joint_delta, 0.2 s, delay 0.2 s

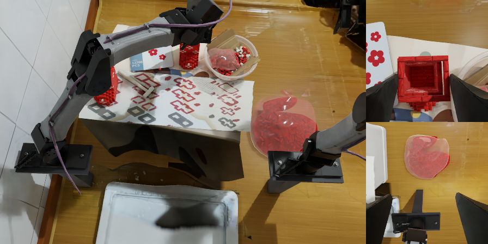R joints -10 86 111 -86 -5 -9, 281 -442 305, 48 -1 -88, 0 -100 1, 87. L joints -55 138 127 -38 -41 -36, 417 -26 123, 82 -3 -57, -5 -100 -2, 69. Camera -252 -9 868, 41 1 -91, 3 -100 1

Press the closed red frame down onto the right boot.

L503470455527502505488
